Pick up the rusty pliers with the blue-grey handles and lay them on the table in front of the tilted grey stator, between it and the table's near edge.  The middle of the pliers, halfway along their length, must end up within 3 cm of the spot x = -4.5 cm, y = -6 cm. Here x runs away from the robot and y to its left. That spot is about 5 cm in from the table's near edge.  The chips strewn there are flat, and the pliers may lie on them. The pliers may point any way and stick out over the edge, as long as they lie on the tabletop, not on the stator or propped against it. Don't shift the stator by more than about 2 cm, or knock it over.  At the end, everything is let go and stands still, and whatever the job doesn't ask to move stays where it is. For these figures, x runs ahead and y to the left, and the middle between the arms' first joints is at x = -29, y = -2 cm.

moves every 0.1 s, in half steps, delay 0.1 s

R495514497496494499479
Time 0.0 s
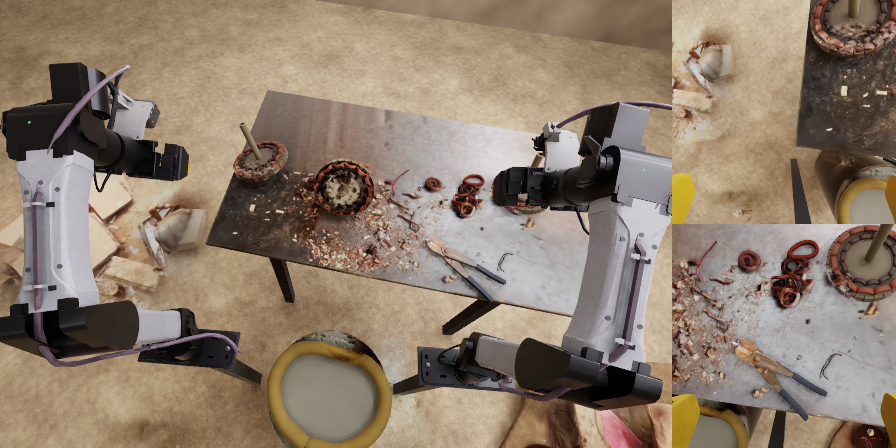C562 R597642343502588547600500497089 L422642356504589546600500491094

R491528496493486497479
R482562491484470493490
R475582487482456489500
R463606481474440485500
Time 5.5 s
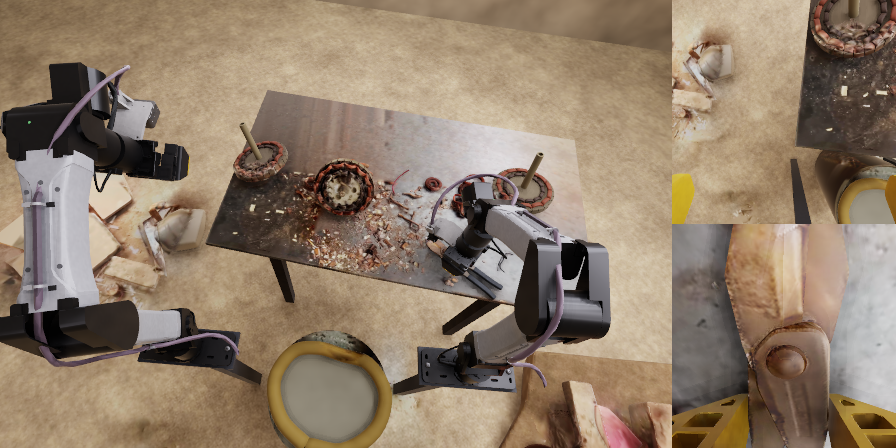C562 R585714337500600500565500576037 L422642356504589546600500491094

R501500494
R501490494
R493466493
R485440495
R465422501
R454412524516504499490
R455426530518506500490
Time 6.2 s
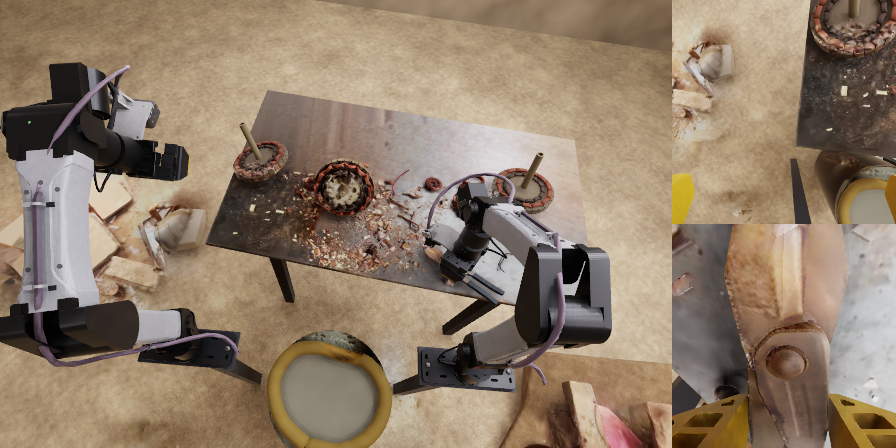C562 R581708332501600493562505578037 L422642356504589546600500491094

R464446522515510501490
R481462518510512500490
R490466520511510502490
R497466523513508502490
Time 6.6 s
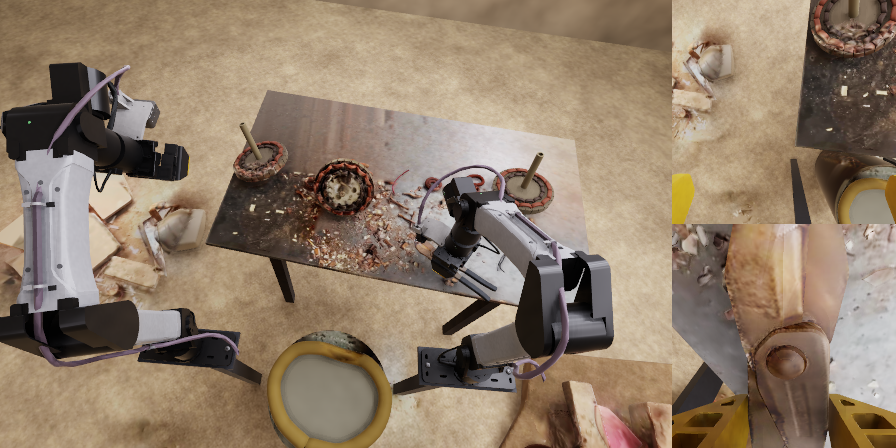C562 R576705332502600494563504578037 L422642356504589546600500491094

R497468523513506502490
R497468523513506502490
R498468523513506502490
R498468523513504502490
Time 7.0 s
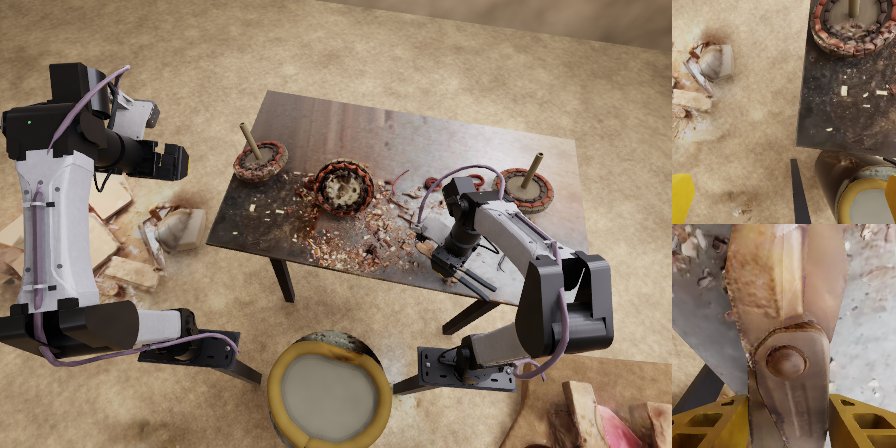C562 R576705332502600494564504577037 L422642356504589546600500491094

R498468523513504502490
R498468523513504502490
R498468523513504502490
R498468523513504502490
R498468523513504502490
R498472519511504502490
R498484511506504501490
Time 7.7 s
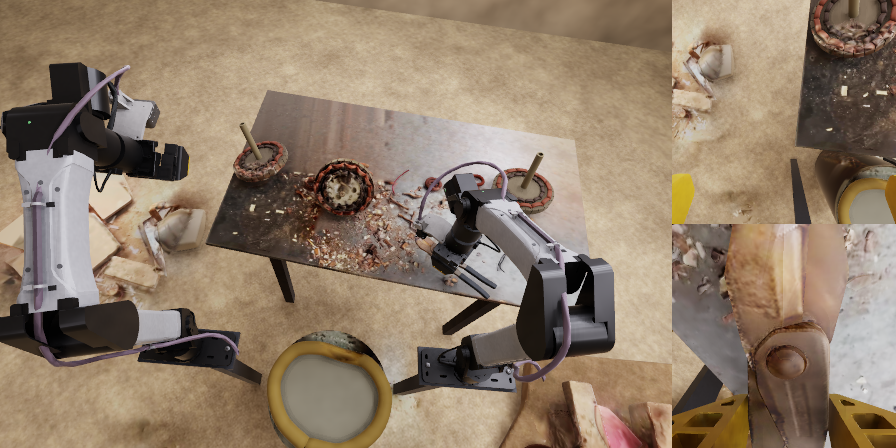C562 R576702335501600499564500577037 L422642356504589546600500491094

R501494504
hold
hold
R484496503500496500490
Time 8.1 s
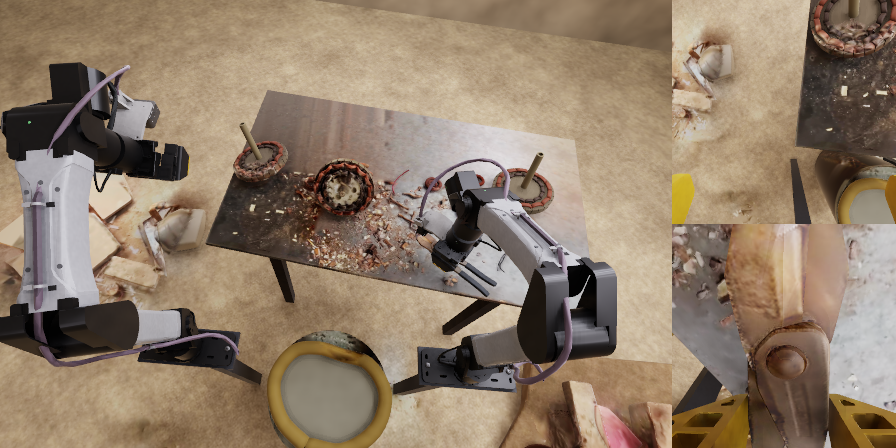C562 R576701335501600499565500576037 L422642356504589546600500491094

R468496504500492500490
R429494510500480500490
R398496512498470500490
R368504514496460501490
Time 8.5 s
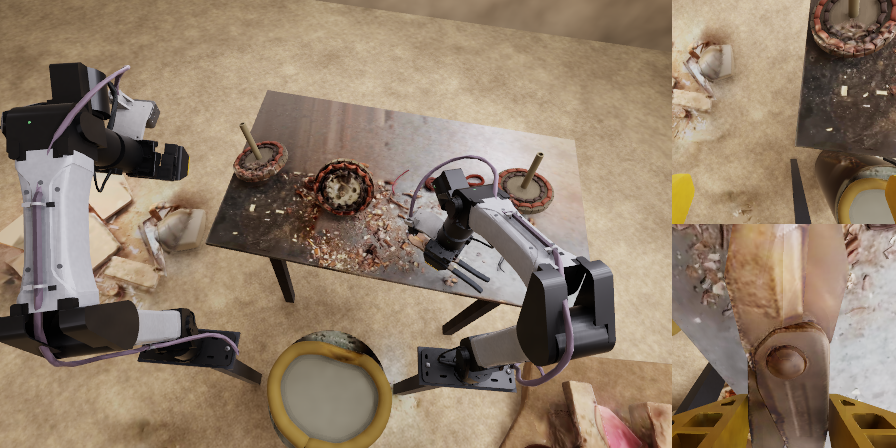C562 R566699337501600502555498583037 L422642356504589546600500491094

R354510513496454499490
R349518512496454499490
R350522514496456499490
R366532513495466497490
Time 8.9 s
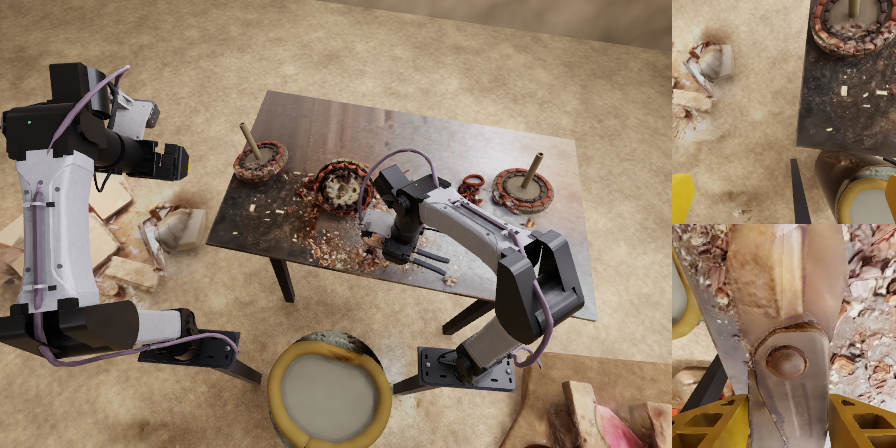C562 R539700340500600502529498596037 L422642356504589546600500491094

R378540512495474497490
R402550508495484497490
R418558506495492497490
R445562503495498497490
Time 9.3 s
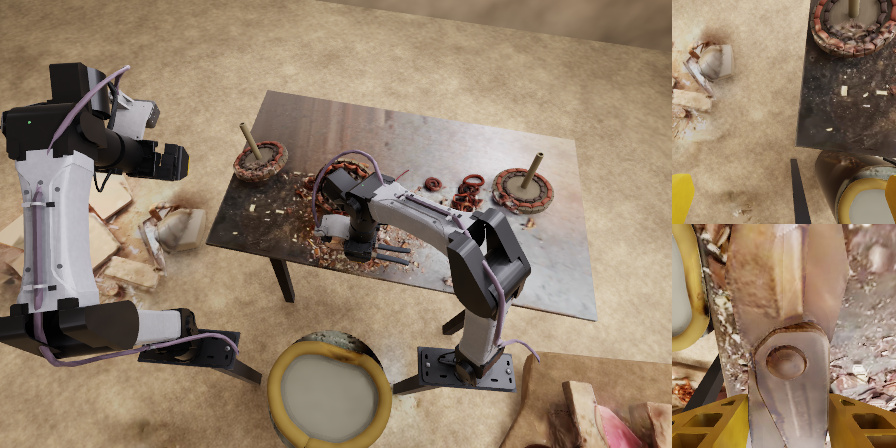C562 R520706341501600500516499599037 L422642356504589546600500491094

R458562506
R478552502
R488544500
R494530499
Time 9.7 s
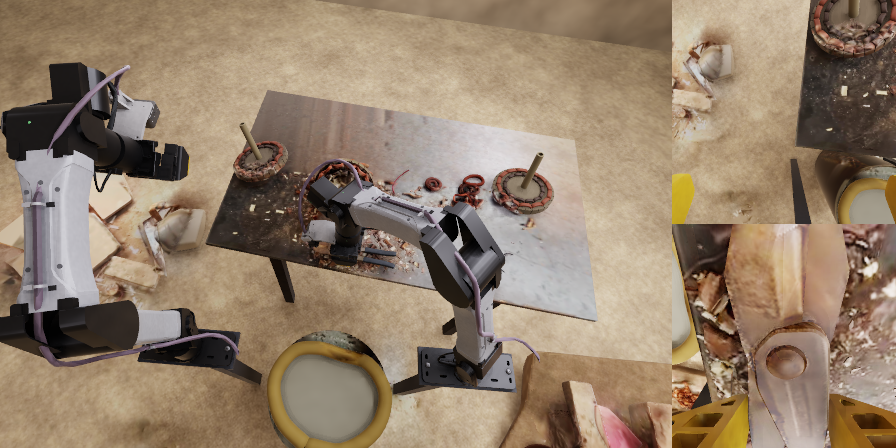C562 R516712342501600501516499599037 L422642356504589546600500491094

R497526496
R501524494
R501524494
R501524494
R501524494
R501524494
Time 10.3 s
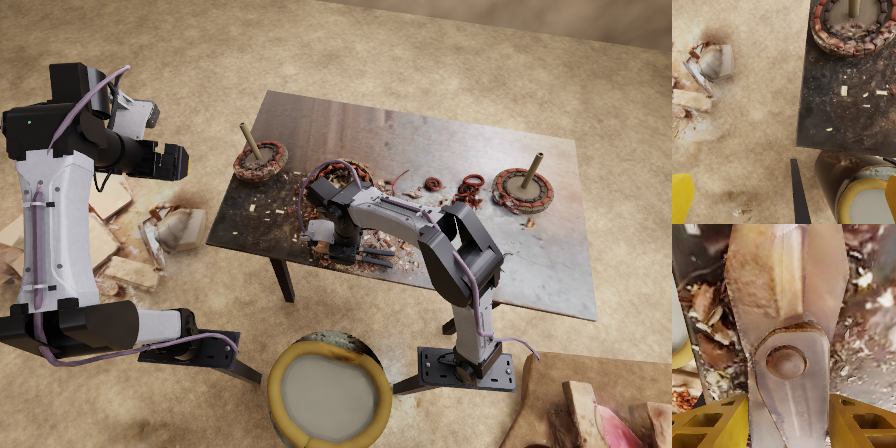C562 R516712342501600501517499599037 L422642356504589546600500491094

R501522494
R501514494
R501508496
R501508496
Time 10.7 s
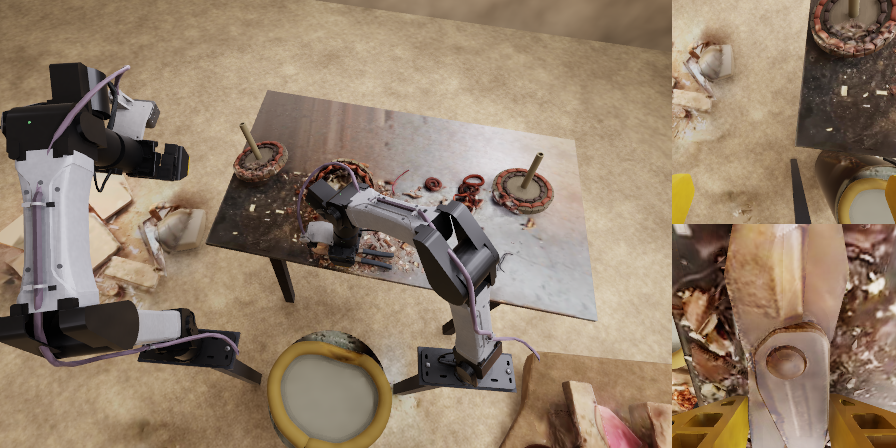C562 R515714342501600500516500599037 L422642356504589546600500491094

R501508496
R503508495
R501508496
R503508495
R503506495
R503508495
R503506495
R503508495
R503506495498500498523
R503506495498500498523
R503506495498500498519
R503506495
R503508495
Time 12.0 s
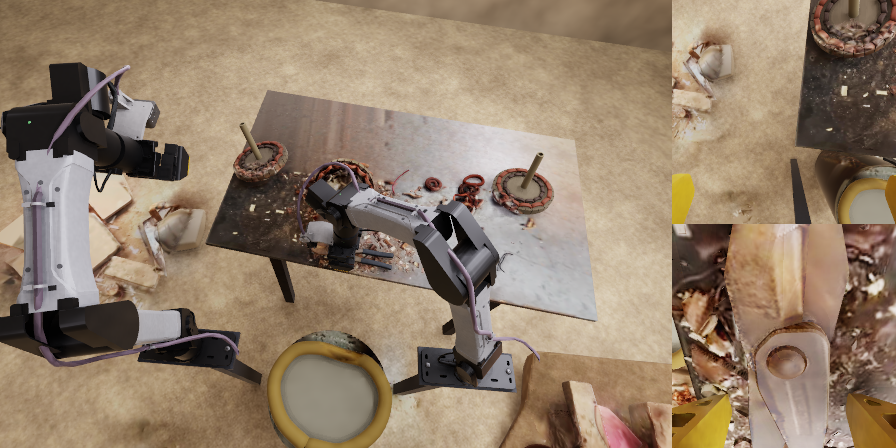C562 R516714342502600500516500599059 L422642356504589546600500491094

R503506495
R503494495
R503480495
R498446490
R494412489
R487394488505500505500
R484382489508500511500
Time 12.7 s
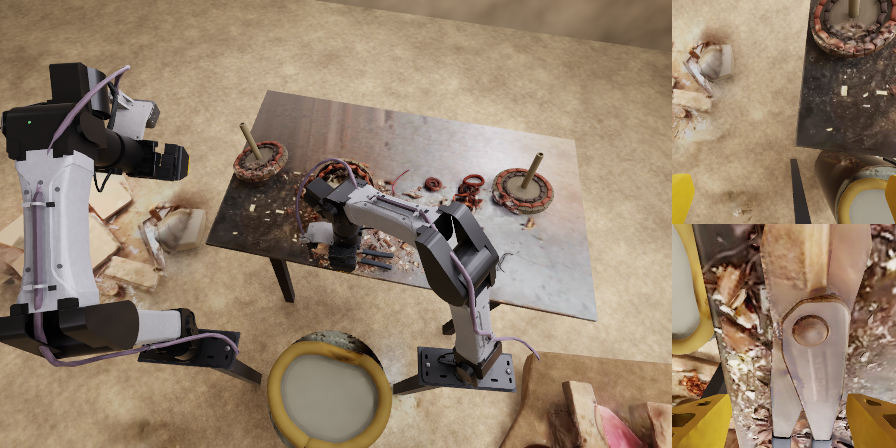C562 R516707339506600496516503599059 L422642356504589546600500491094

R486400491508500511500
R488424492508500509500
R495454495506502507500
R497468496503502505500
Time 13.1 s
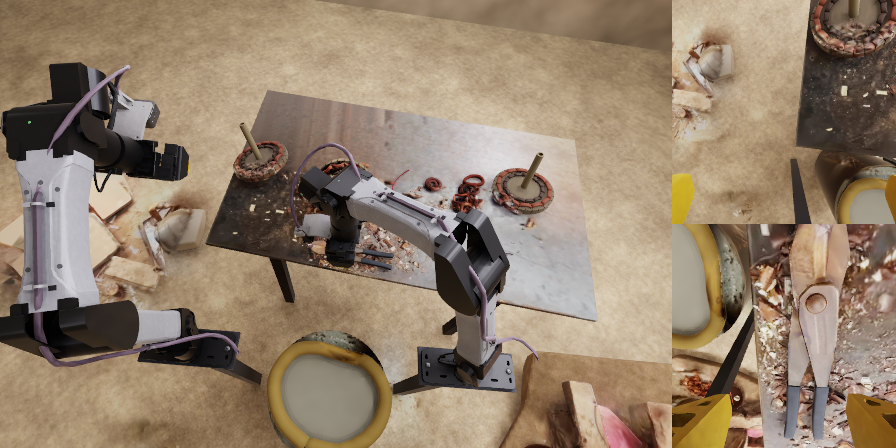C562 R514696337504600498516501599059 L422642356504589546600500491094

R500472498503502505500
R500472500503500505500
R498472500503500505500
R498472500503500505500
R498472500503500505500
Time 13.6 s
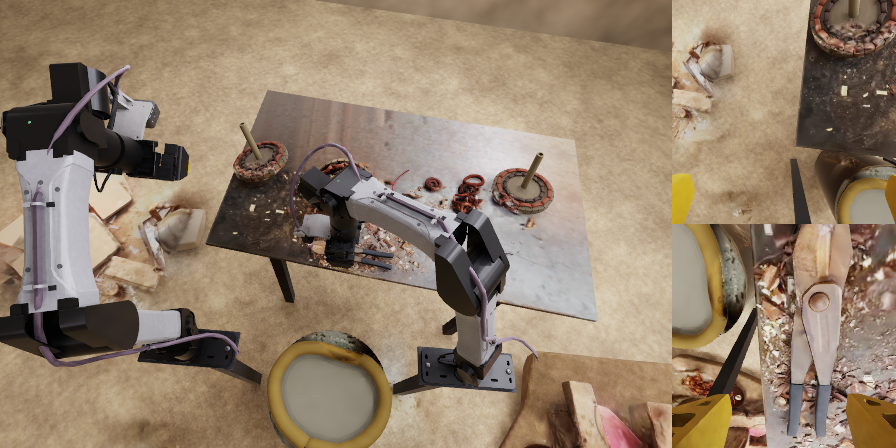C562 R514696337504600498516501599059 L422642356504589546600500491094

R498474500503500505500
R498474500503500505500
R498474500503500505500
R498474500503500505500
R498476500503500505500
R498476500503500505500
R498478500503500505500
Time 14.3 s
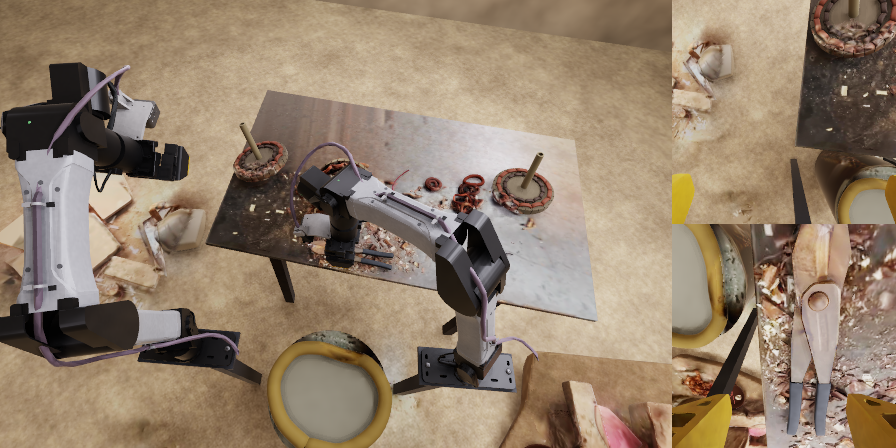C562 R514696337504600498516501599059 L422642356504589546600500491094

R498478500503500505500
R498478500503500505500
R498478500503500505500
R498480500503500505500
R498480500503500505500
R498484500
R500488500
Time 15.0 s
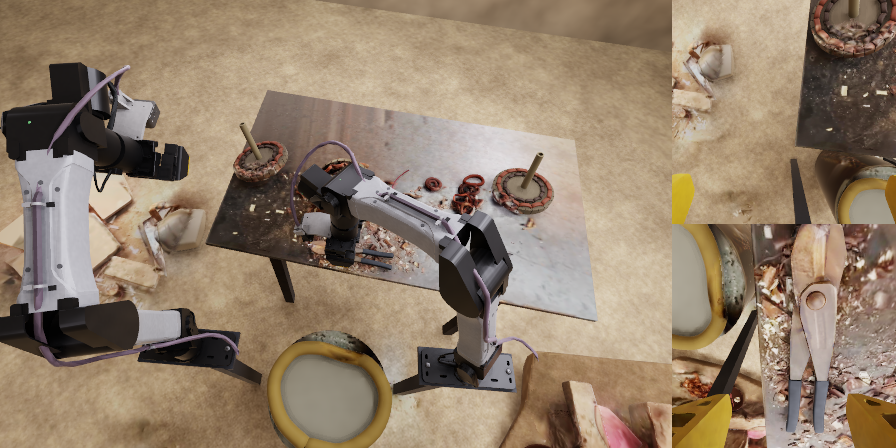C562 R514694337503600499516500599059 L422642356504589546600500491094

R500490500
R500490500
R500490500
R500490500
R500492500
R500494500
hold
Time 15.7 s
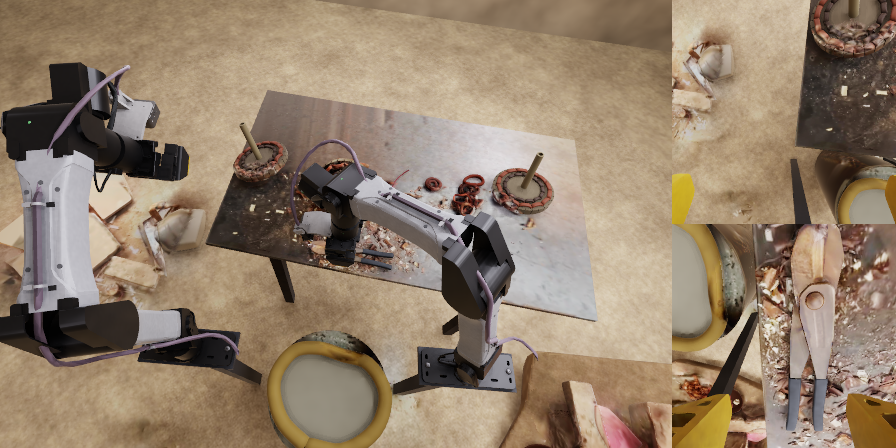C562 R514693337501600500516500599059 L422642356504589546600500491094

hold
hold
hold
hold
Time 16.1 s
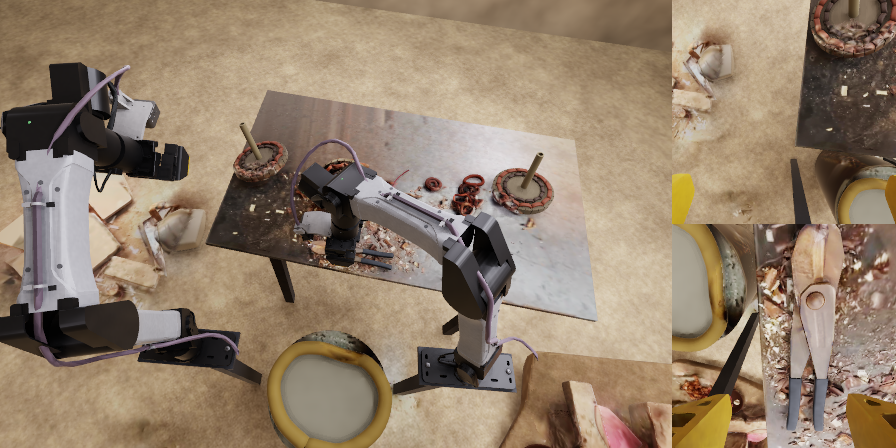C562 R514693337501600500516500599059 L422642356504589546600500491094

hold
hold
hold
hold
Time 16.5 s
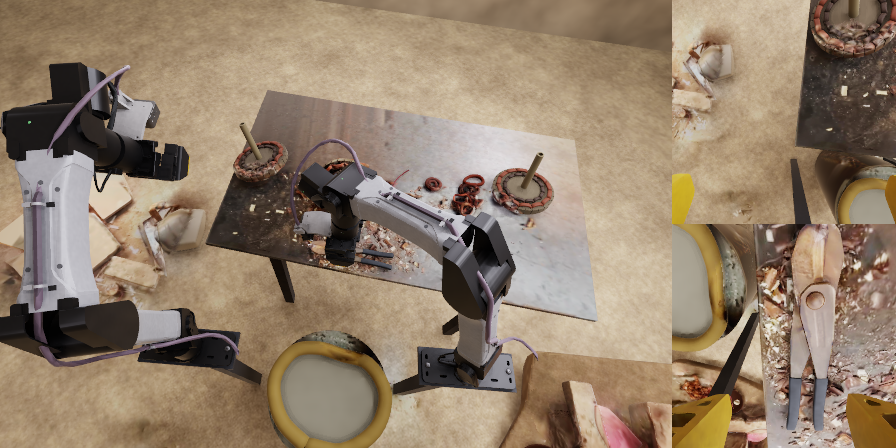C562 R514693337501600500516500599059 L422642356504589546600500491094

hold
hold
hold
hold
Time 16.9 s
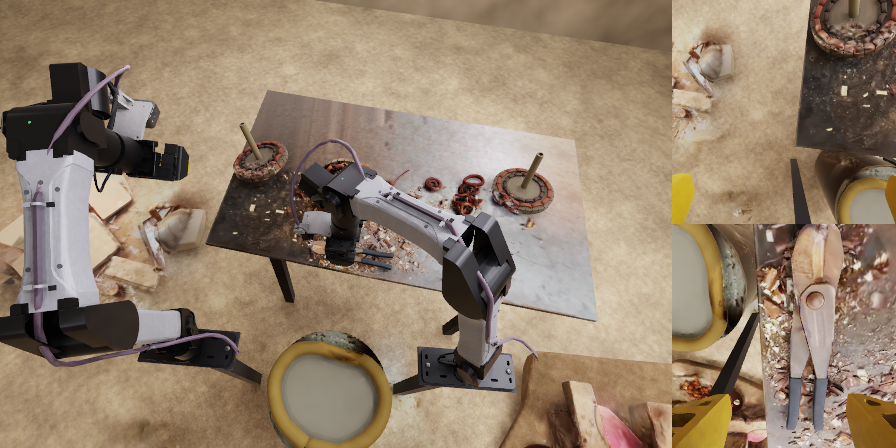C562 R514693337501600500516500599059 L422642356504589546600500491094

done
